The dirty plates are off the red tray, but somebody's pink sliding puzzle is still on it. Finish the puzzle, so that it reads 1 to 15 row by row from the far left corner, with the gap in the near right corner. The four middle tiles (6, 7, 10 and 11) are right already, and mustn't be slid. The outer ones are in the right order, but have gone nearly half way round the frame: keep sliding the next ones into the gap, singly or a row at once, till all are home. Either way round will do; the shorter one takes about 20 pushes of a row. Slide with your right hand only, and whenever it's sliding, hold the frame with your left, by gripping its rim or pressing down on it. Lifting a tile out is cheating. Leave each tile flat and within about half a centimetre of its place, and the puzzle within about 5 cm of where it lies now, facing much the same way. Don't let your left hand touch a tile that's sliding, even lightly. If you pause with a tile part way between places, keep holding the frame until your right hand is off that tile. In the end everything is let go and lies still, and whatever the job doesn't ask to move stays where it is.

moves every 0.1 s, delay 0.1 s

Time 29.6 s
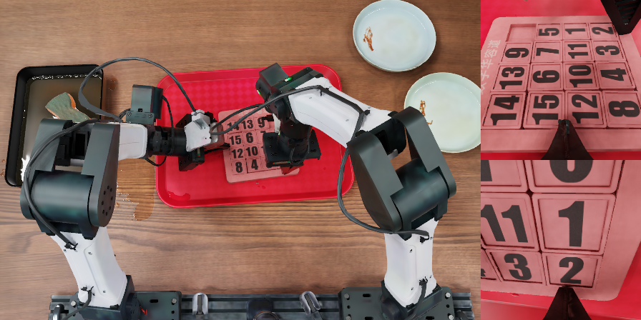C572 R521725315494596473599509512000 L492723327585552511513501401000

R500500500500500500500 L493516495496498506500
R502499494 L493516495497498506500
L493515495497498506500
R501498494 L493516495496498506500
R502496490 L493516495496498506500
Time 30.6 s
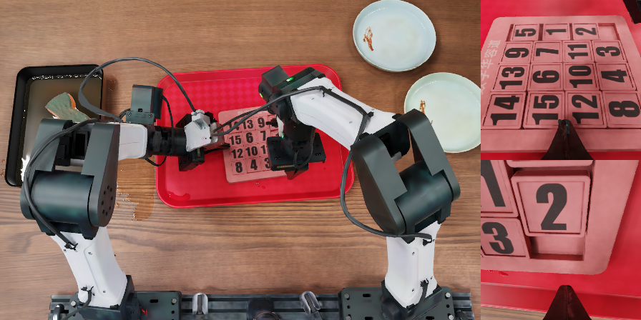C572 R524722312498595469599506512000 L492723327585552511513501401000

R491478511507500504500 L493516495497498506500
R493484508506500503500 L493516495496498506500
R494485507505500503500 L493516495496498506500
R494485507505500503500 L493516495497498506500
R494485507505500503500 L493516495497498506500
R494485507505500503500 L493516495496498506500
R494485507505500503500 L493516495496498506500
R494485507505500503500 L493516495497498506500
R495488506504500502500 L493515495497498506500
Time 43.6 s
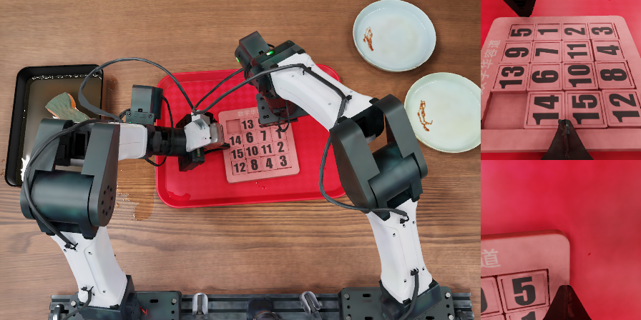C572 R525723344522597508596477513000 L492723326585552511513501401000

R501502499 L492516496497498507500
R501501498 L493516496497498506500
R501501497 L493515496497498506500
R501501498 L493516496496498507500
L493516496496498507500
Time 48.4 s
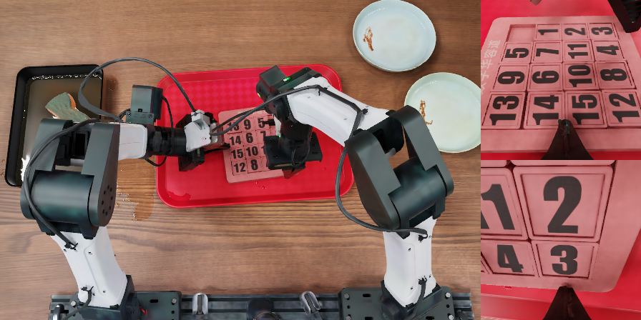C572 R523725313497595469599507513000 L492723326585552511513501401000

R497502528515500499500 L493515496496498507500
R498503532517499499500 L493515496497498507500
R501503528515500496500 L493515496497498507500
R504501521511500495500 L493516496497498507500
R503494505504501498500 L493515496497498507500
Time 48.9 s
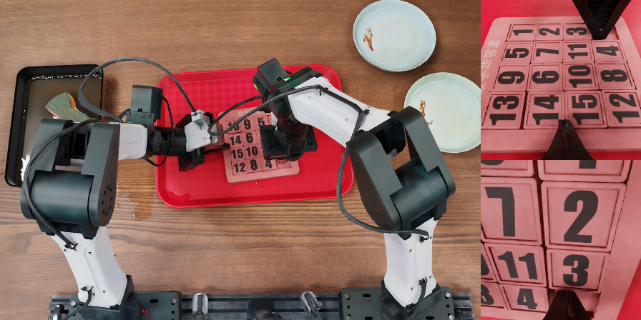C572 R520726322494599484599508515000 L492723326585552511513501401000

R503487492498501499500 L493516496496498507500
R503476492500501500500 L493515496497498507500
R503466495503501501500 L493515496497498507500
R474463497510501518500 L493516496497498507500
R447464495514501534500 L493516496497498507500
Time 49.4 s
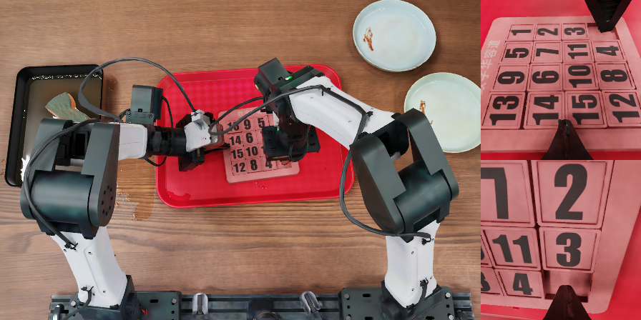C572 R521723320494599484599509515000 L492723326585552511513501401000

R423481487513501548500 L493516496496498507500
R409495475510498555500 L493516496496498507500
R437507469499498537500 L493516496497498507500
R472513467488499516500 L493515496497498507500
R490508483489501505500 L493516496496498507500
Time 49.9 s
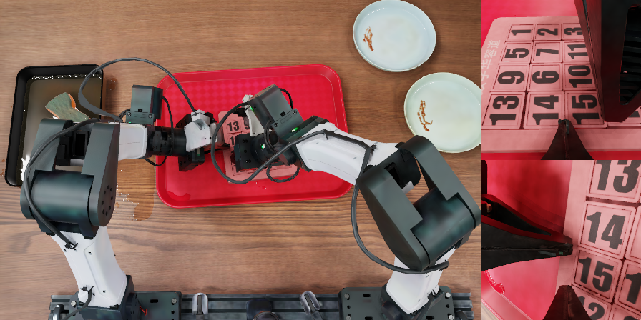C572 R495722320442581505580556523000 L492723326585552511513501401000

R493503491494501503500 L493516496497498507500
R494499493497500502500 L493515496497498507500
R495498495 L493516496496498507500
R495498495 L493515496497498507500
R496498495 L493515496497498507500
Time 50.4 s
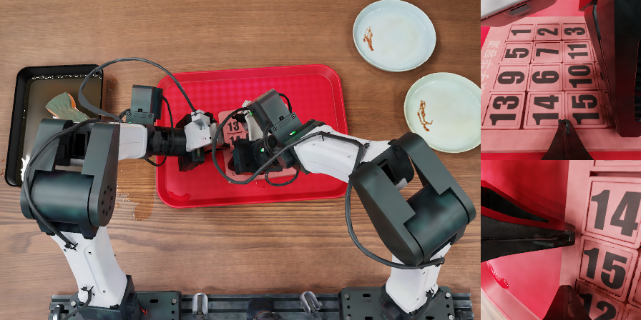C572 R494724317440580501578559519000 L492723326585552511513501401000

R496498496 L493516496497498507500
R497499497 L493516496497498507500
R498499498 L493516496496498507500
L493515496497498507500
L493515496497498507500
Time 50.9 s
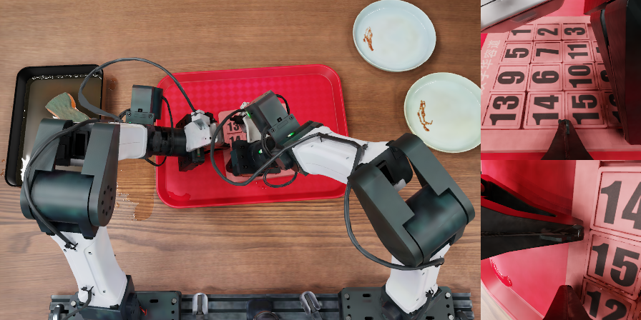C572 R493724316439579500578560518000 L492723326585552511513501401000

L493516496497498507500
L493516496496498507500
L493516496497498507500
R501508499498500500500 L493515496497498507500
R501518497495500499500 L493516496496498507500
R505519497496500496500 L493516496497498507500
R509516498498501494500 L493515496497498507500
R524513504504503484500 L493515496497498507500
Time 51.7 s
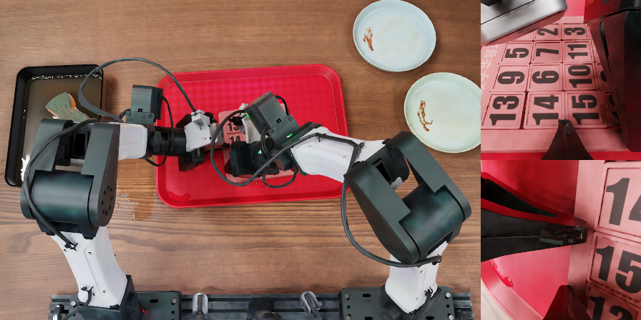C572 R492724316438578499577561518000 L492723326585552511513501401000

R537509509510504476500 L493516496497498507500
R546507511513505470500 L493516496496498507500
R549507515515505469500 L493516496496498507500
R522495508508502487500 L493515496497498507500
R497486501502499504500 L493515496497498507500
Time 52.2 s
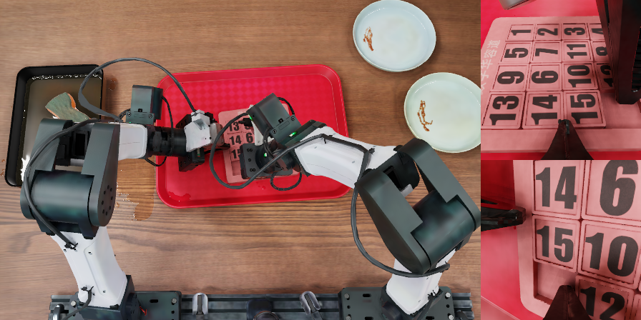C572 R501726316455589505588543518000 L492723326585552511513500401000

R495478501502499506500 L493516496497498507500
R498468502505499505500 L493516496497498507500
R495466531506499505500 L493516496497498507500
R490470558506499504500 L492516496497498507500
R483487588506499505500 L492516496497498507500
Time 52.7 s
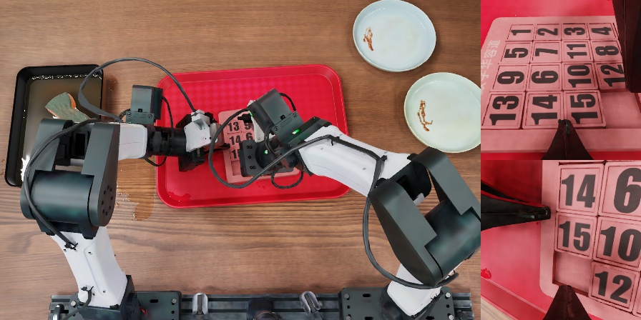C572 R500719319453588507587545520000 L492723326585552511513500401000

R483505601506499505500 L493515496497498507500
R492520567503498502500 L493515496497498507500
R498523532501497500500 L493516496497498507500
R501511511 L493515496497498507500
R498500510502498501500 L493515496497498507500
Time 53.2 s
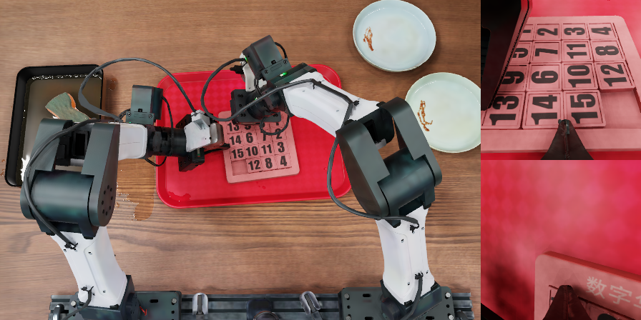C572 R495724344450586509586548520000 L492723326585552511513500401000

R499498510 L493516496497498507500
R499498510 L492516496497498507500
R500498510 L493515496497498507500
R500498510 L493516496497498507500
R501499508 L493516496497498507500
R501499505 L492516496497498507500
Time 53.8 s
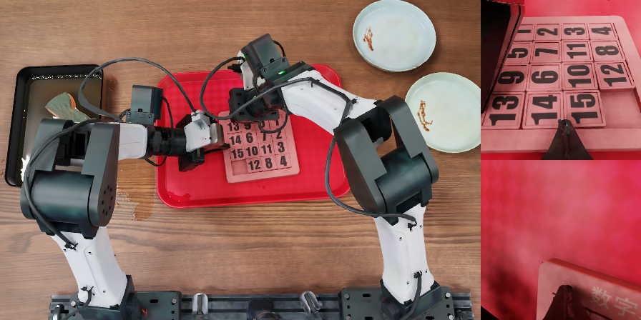C572 R494724346449586509585548522000 L492723326585552511513501401000

R501499503 L492516496496498507500
R502500502 L493516496497498507500
R502500501 L493515497497498507500
R502501501 L493515496496498507500
L492515496496498507500
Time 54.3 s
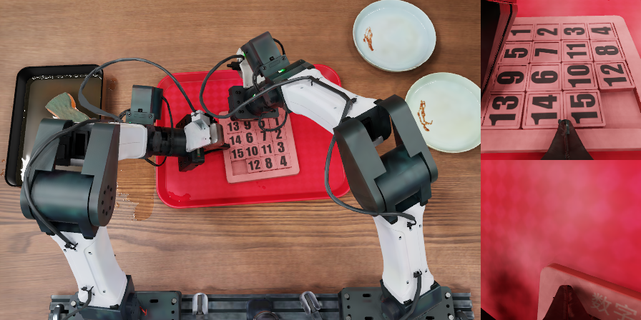C572 R494723347449585510585548523000 L492723326585552511513501401000

L493515497497498507500
L493515497497498507500
L493516497497498507500
L493516497497498507500
R502510498498501499500 L493515497497498507500
R503520497496502497500 L493515497497498507500
R503520494494502498500 L493516497497498507500
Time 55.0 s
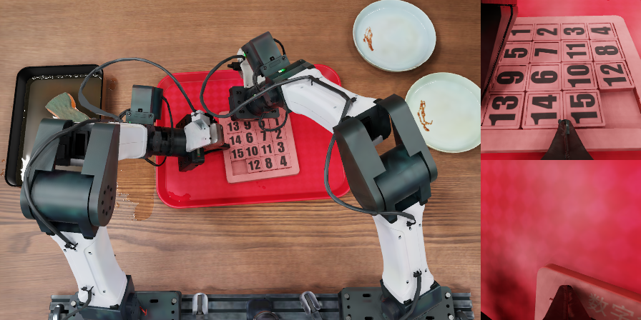C572 R494724347449585509585548522000 L492723326585552511512501401000

R504519490493501497500 L493515497497498507500
R505512479488501498500 L493515497497498507500
R505506469483501499500 L493515497497498507500
R505506463479501500500 L493516497497498507500
R504505461479502500500 L493516497497498507500
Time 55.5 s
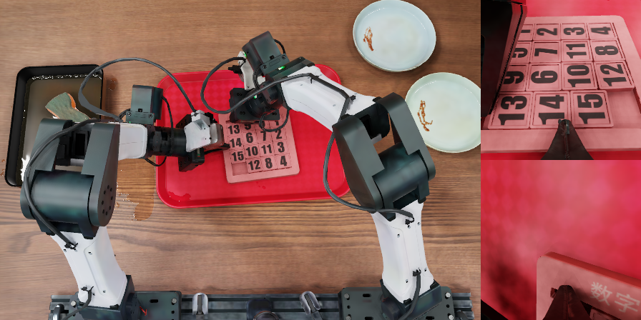C572 R495725342449586500585550517000 L492723326585552511512501401000

R502500484493502500500 L493516496497498507500
R500494505506501499500 L493515497497498507500
R500483506508501500500 L493515497497498507500
R500472503507501501500 L493516497497498507500
R526467504509502482500 L493516497497498507500
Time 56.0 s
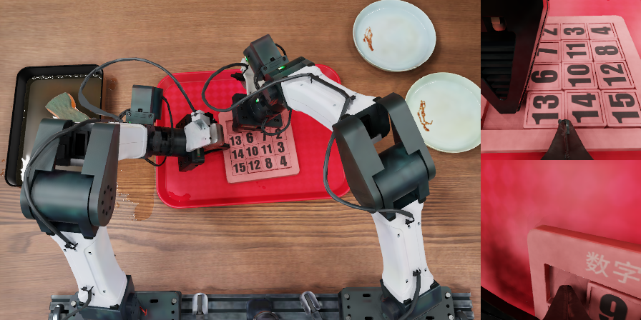C572 R496725339450586495585550513000 L492723326585552511512501401000

R551465507511503463500 L493516497497498507500
R574478518516503444500 L492515497497498507500
R586492529522502434500 L492516497497498507500
R564507524518501449500 L493516497497498507500
R538519516511500467500 L493515497496497507500
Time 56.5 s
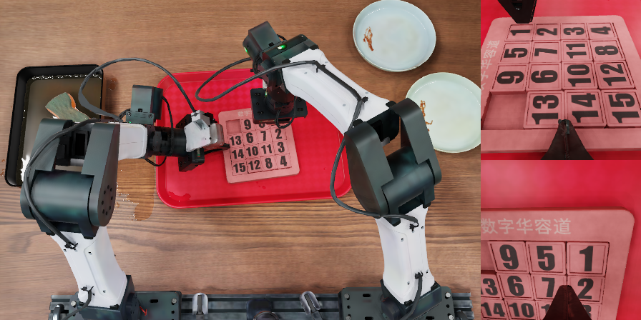C572 R517719341500600501599500512000 L492723326585552511512501401000

R518516507506500482500 L492515497496497507500
R508506503504500490500 L493515497497498507500
R502498502504500494500 L493515497497498507500
R500498500503500496500 L493515497496497507500
R498498500503500497500 L492515497496497507500
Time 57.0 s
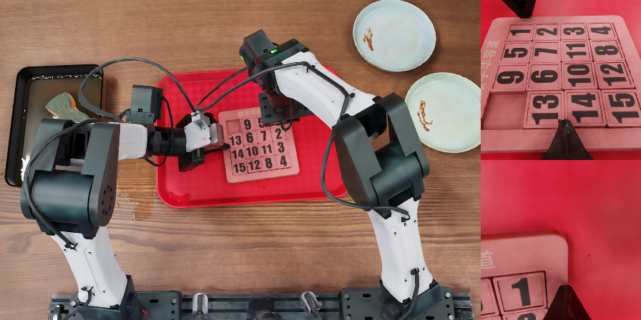C572 R525724344519598506597480513000 L492723326585552511512501401000

R498498500503500497500 L493516497496498507500
R498498499502500498500 L493515497497498507500
L493515497497498507500
L492515497497497507500
L493515497497497507500
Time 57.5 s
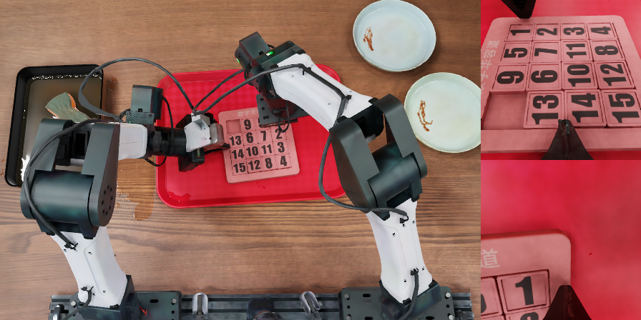C572 R525724344522597508597477513000 L492723326585552511512501401000

L493516496496498507500
L492516496496498507500
L493515497497498507500
R501510498498499499500 L493515497497497507500
R501521497496499498500 L493515497497497507500
R500522496496499499500 L492516496496497507500
R499522496496499500500 L492516496496498507500
R490514496496498506500 L493516497497498507500
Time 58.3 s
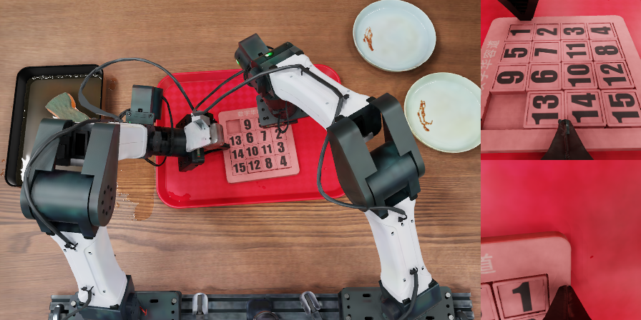C572 R525725343523597507596476513000 L492723326585552511512501401000

R482509496496498511500 L493515497497497507500
R472509493494498518500 L493515497496497507500
R462509491492498523500 L492516496496497507500
R459509487489497526500 L493516496497498507500
R460508485488497525500 L493515496497498507500
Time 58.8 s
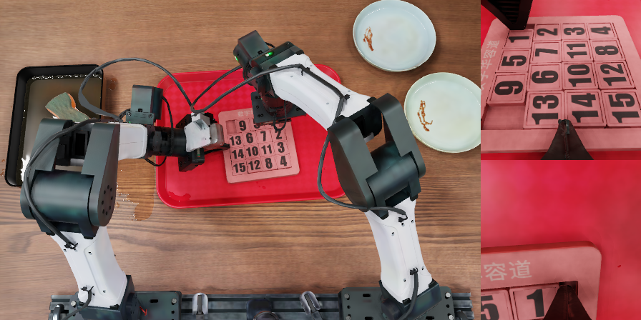C572 R518725344510599507599489513000 L492723326585552511512501401000

R485500492495497510500 L493516497496497507500
R509492499502498496500 L493515497496497507500
R507481498503498497500 L493515497496497507500
R504470497503498500500 L492516497497498507500
R507465471494498504500 L493515497497498507500
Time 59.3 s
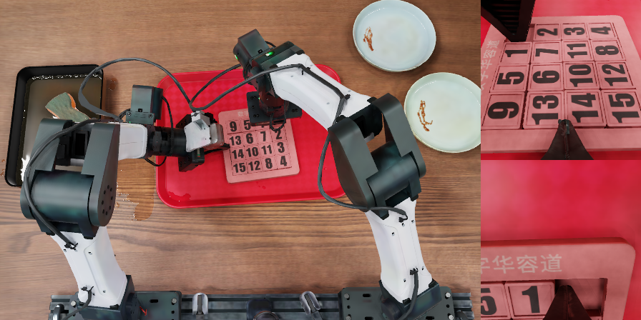C572 R516725343504600504599496513000 L492723326585552511512501401000

R511466447486498507500 L493515497497498507500
R514485422476499509500 L493515497497497507500
R514504411470500511500 L493515497496497507500
R508517435476500509500 L493516496496497507500
R501519465484499507500 L493516497497498507500
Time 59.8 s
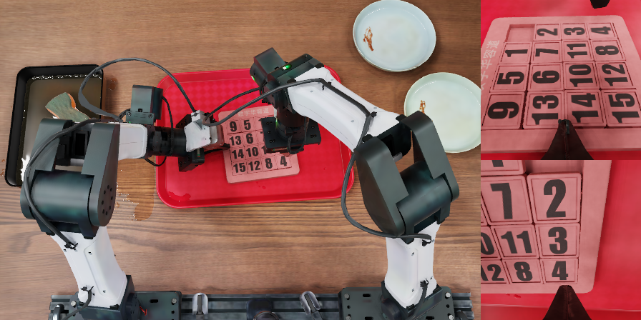C572 R523719320502598481599500512000 L492723326585552511512501401000

R496509488493499506500 L493515497497498507500
R497507494495499505500 L493515497497498507500
R499507494495499504500 L493515497496497507500
R500507494496499503500 L493516497496497507500
R500507495496499503500 L493515497496497507500
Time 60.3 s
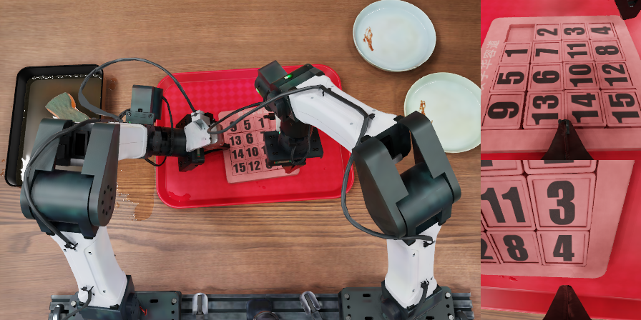C572 R523721315498597474599505512000 L492723326585552511512501401000

R501507495496500502500 L493515496497498507500
R501506495496500502500 L493515497497498507500
R501504497 L493515497497498507500
L493515497496497507500
L493516497496497507500
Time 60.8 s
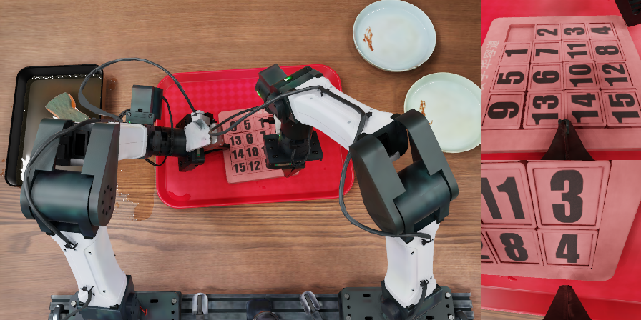C572 R522723313497596471599507513000 L492723326585552511512501401000

L493515497496497507500
L493515497497498507500
L493516497497498507500
R501508498498500498500 L493516497497498507500
R502516496496500497500 L493515497497497507500
R502515500498500497500 L493515497496497507500
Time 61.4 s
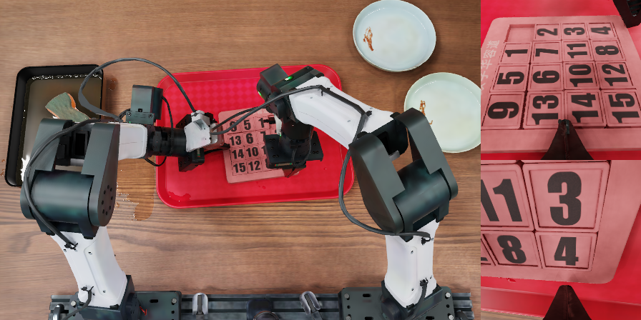C572 R523724313497595469599507512000 L492723326585552511512501401000

R501509504502499498500 L493516496496497507500
R500506513507499498500 L493516497497498507500
R499502521512499499500 L493516496497498507500
R497502528516499499500 L493515497497498507500
R498503532518499498500 L493515497496497507500
R501503530516499496500 L493516497496497507500
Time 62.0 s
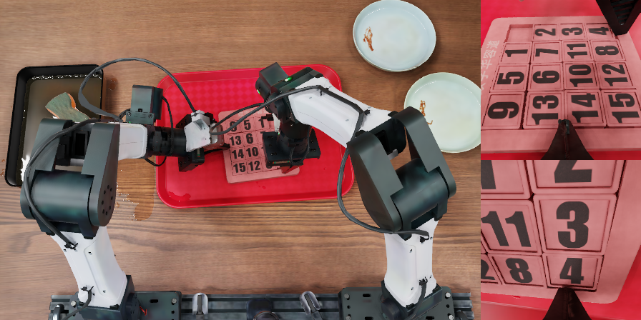C572 R521725317494597477599510513000 L492723326585552511512501401000

R503501525513500495500 L493516497496497507500
R503493505504500497500 L492515497497498507500
R502487491498500499500 L493516496497498507500
R503476492500501500500 L493515497497498507500
R502465495503501501500 L493516497496497507500
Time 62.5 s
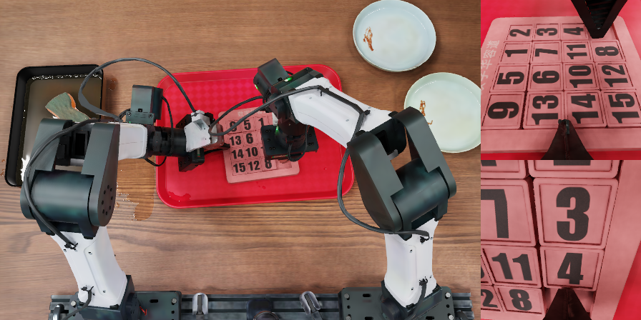C572 R521726321495599483599507514000 L492723326585552511512501401000

R473462497510501518500 L493516497496497507500
R445463495514501534500 L493515497496497507500
R420480487514500549500 L493516497497498507500
R406494475511498555500 L493516496497498507500
R435506469499498537500 L493515497497498507500
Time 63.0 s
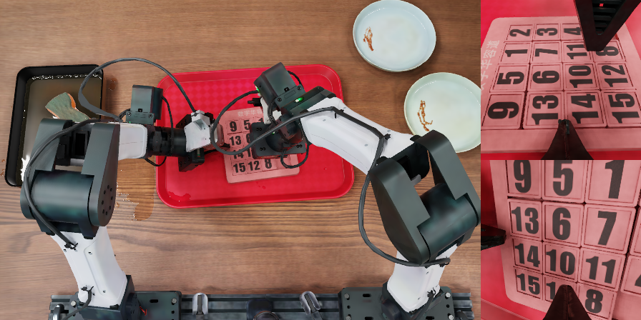C572 R504720324459591506590540521000 L492723326585552511512501401000

R471512469488499516500 L493515497496497507500
R489507484490501506500 L493516497496497507500
R493502493494501503500 L493516497496498507500
R494498495497500502500 L493516497497498507500
R494496496 L493515497497498507500
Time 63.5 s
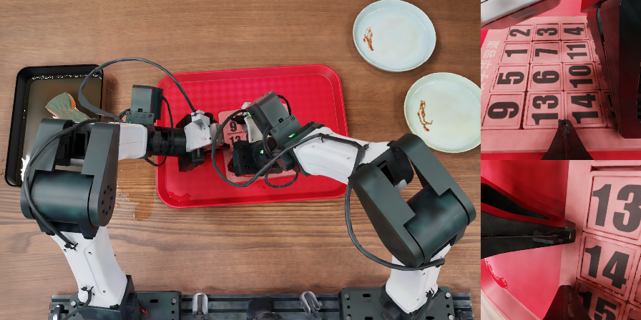C572 R494724317440580501578559519000 L492723326585552511512501401000

R495497497 L493515497497497507500
R495497497 L493515497497497507500
R495497498 L493515496496497507500
R496497498 L492516496496498507500
R497497499 L492516497497498507500
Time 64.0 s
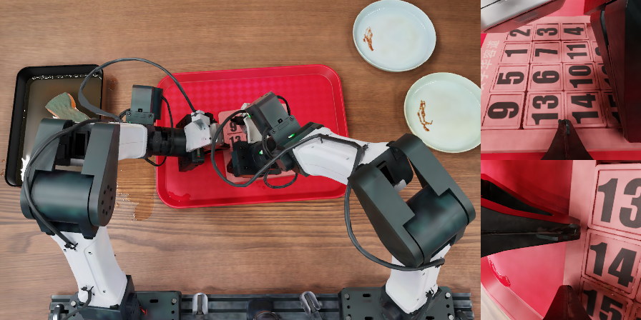C572 R493724316439579500578560518000 L492723326585552511512501401000

R498497500 L493515497497498507500
R499497501 L493515497497497507500
R499497502 L493515497497497507500
R499498502 L493516496496497507500
R499498502 L493516496496498507500
R499498502 L492516497497498507500
R499498502 L493515497497498507500
R499498502 L493515497497497507500
R499498502 L493515497497497507500
R499498502 L493516496496497507500
R500507500499500499500 L492516496496498507500
R502517498497500498500 L493516496497498507500
R505518499498501495500 L493515497497498507500
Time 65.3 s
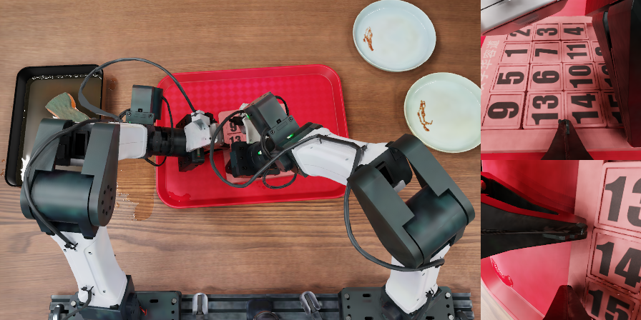C572 R493724316439579500578560518000 L492723326585552511512501401000

R508516500500501493500 L493515497496497507500
R523513504505503484500 L493515497496497507500
R536509508510504477500 L493516497496498507500
R546507511513505472500 L493515497497498507500
R550507512515505470500 L493515497497498507500
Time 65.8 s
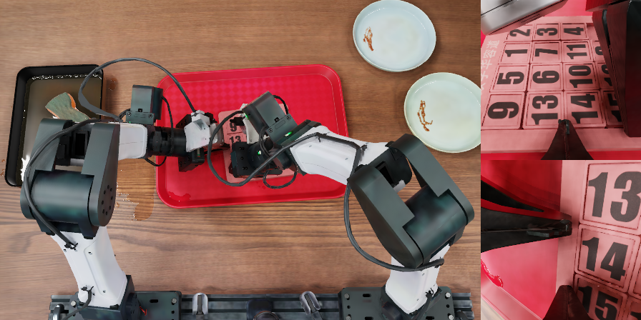C572 R496725316447585501584552518000 L492723326585552511512501401000

R522495506509502488500 L493515497497497507500
R497487499503499505500 L493515497497497507500
R496479498502499507500 L493516497496497507500
R499472498504499506500 L492516496496498507500
R497471526505499505500 L492516497497498507500
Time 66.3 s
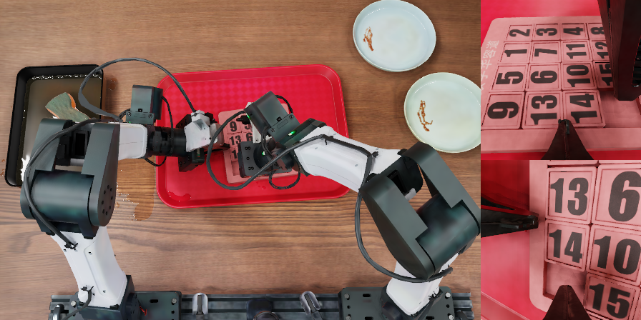C572 R500722317455589508588543521000 L492723326585551511512500401000

R494477553503500504500 L493515497497497507500
R487495582503499505500 L493516497497497507500
R488516593503499504500 L492516497496497507500
R495531558500498501500 L492516496496498507500
R501534524498497499500 L493516497497498507500
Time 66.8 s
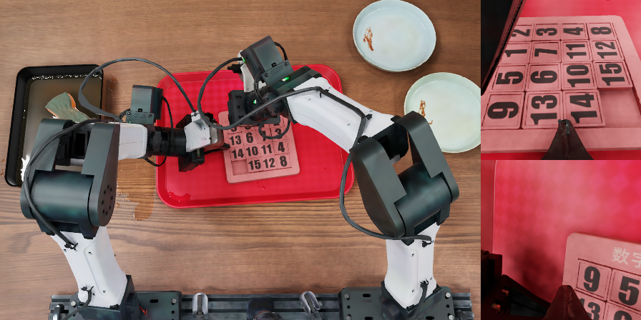C572 R494717343449585513585548522000 L492723326585551511512501401000

R503520504498498499500 L493515497497497507500
R501509503 L492516497497497507500
R502504503 L492516497496497507500
R502505503 L492516496496498507500
R502505503 L493515497497497507500
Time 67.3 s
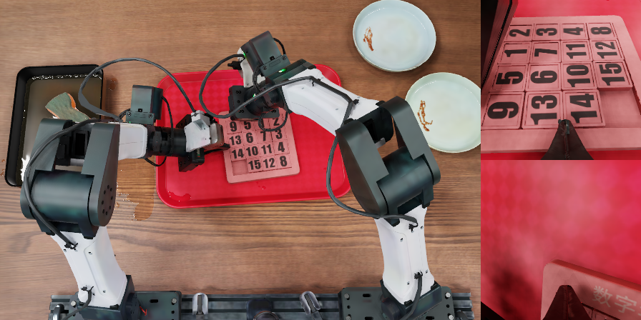C572 R494722346449586510585548522000 L492723326585551511512501401000

R502505503 L493516497497497507500
R502504502 L492516497496497507500
R501502501 L492516496496498507500
L493516497497498507500
L493515497497497507500
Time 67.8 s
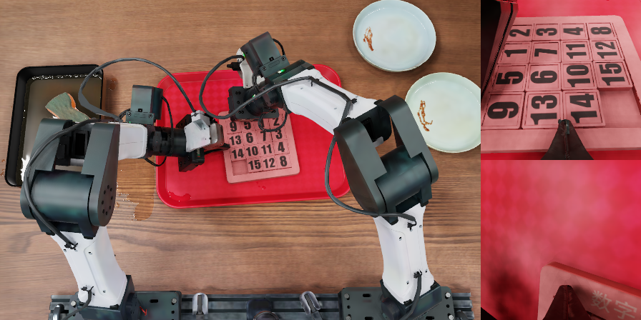C572 R494723346449586510585548523000 L492723326585551511512501401000

L492515497497497507500
L492516497496497507500
L493516497497498507500
L493516497497497507500
L492516497496497507500
L492516496496497507500
L493516497497498507500
R502511498497500499500 L493516497497498507500
R503522497495501498500 L492516497497497507500
R503520494494501498500 L492516497497497507500
R503518490493501497500 L493516497496497507500
R504512479488501498500 L493516496496497507500
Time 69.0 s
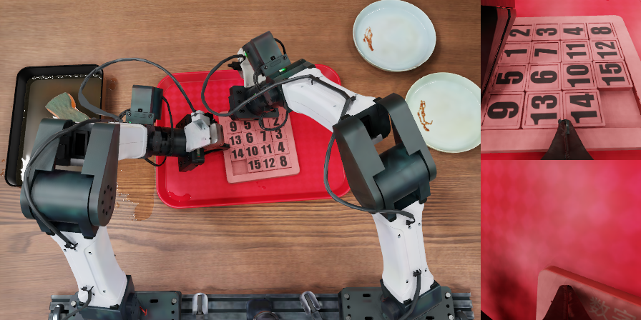C572 R494724347447585508584550522000 L492723326585551511512501401000

R505506470483501499500 L493516497497497507500
R505506463479501499500 L492516497497498507500
R505505461478501499500 L492516496496498507500
R503500483492501498500 L493516497497497507500
R501494505505501498500 L493515497497497507500
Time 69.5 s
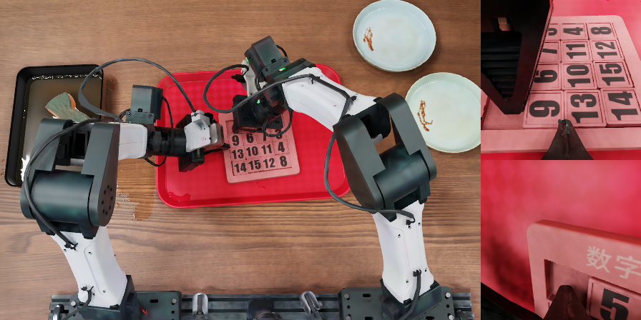C572 R496725338449586493585552513000 L492723326585551511512500401000

R500482506508501499500 L492516497496497507500
R500471504508501500500 L492516496496497507500
R526467504508502481500 L492516497497498507500
R552464507510503461500 L492516497497498507500
R575478517515504443500 L493515497497497507500
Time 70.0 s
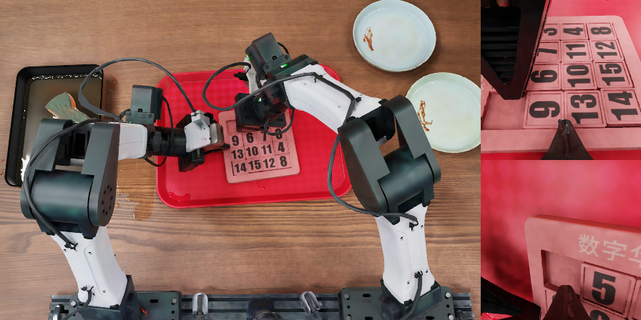C572 R501722337458591493590542511000 L492723326585551511512500401000

R586492527521502433500 L492516497497497507500
R564505522517500448500 L492516497496497507500
R539516515511499466500 L492516497496497507500
R520514507506500481500 L493516497497497507500
R510505502503500489500 L493516497497497507500
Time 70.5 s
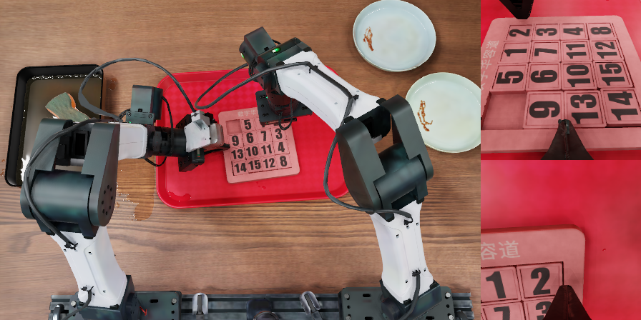C572 R523723343514599505598485513000 L492723326585551511512500401000

R504498501503500493500 L492516497496497507500
R501497500503500495500 L492516496496497507500
R500498499502500496500 L492516497497498507500
R500498499502500496500 L492516497497498507500
R500498499501500497500 L493515497497497507500
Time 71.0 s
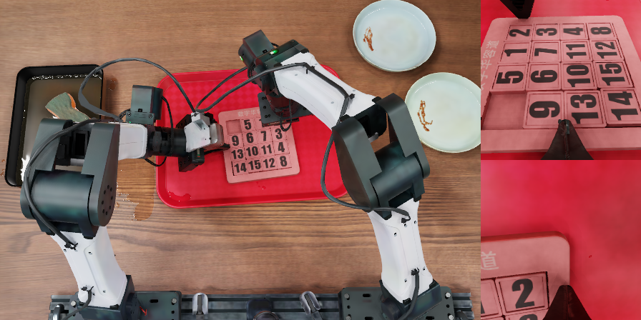C572 R525724344520598507597480513000 L492723326585551511512500401000

L493516497497497507500
L492516497496497507500
L492516496496497507500
L493516497497498507500
L492516497497497507500
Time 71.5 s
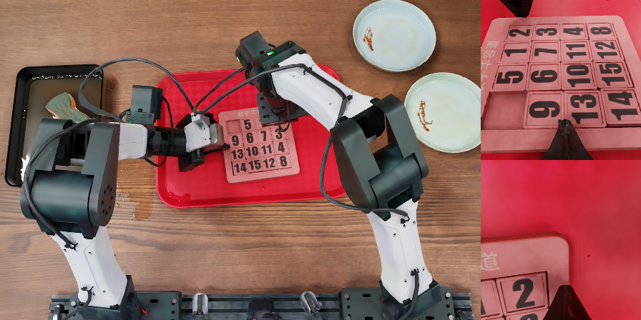C572 R525723344522597509597477512000 L492723326585551511512500401000

L492516497497497507500
R500511497498499499500 L493516497496497507500
R501522495496499497500 L493516496496497507500
R500522495495499498500 L492516497497497507500
R499518495496499500500 L492516497497497507500
R491513495496500506500 L493516497496498507500
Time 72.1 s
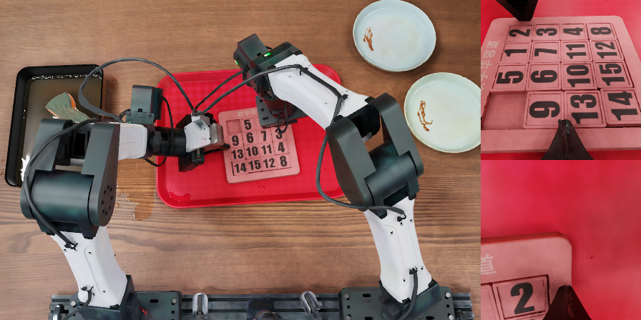C572 R525725344524597508596475513000 L492723326585551511512501401000

R483509494495499512500 L492516496496498507500
R473509492494499518500 L492515497497497507500
R462509491492499525500 L493515497497497507500
R457509488490498528500 L492516497496497507500
R458508484488498528500 L492516497497497507500
R486499490495498511500 L493516497497498507500
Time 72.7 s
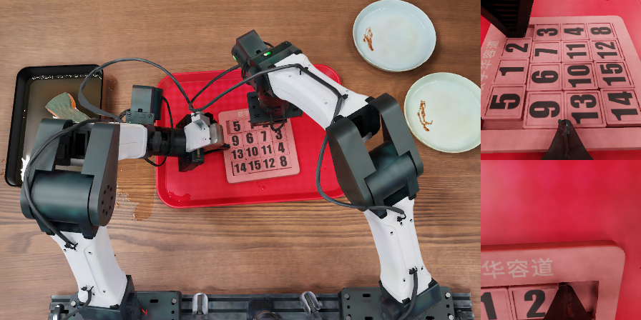C572 R516726344506600505599494513000 L492723326585551511512501401000

R509490498502499497500 L492516497497497507500
R507479497503498498500 L493516497497497507500
R504468496504498501500 L493516497496497507500
R506463471495499505500 L492516496496497507500
R510461447487499508500 L492516497497497507500
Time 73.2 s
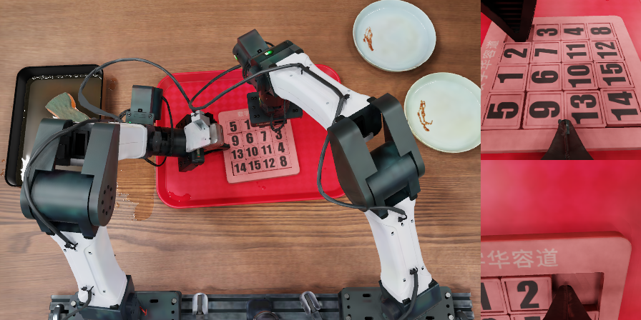C572 R517724342505600502599494513000 L492723326585551511512501401000

R514480422477500510500 L493516497497498507500
R514500410472500513500 L493516497496498507500
R508514434477500510500 L492516497497497507500
R501517464485500508500 L493515497497497507500
R496507488494500507500 L493516497496497507500
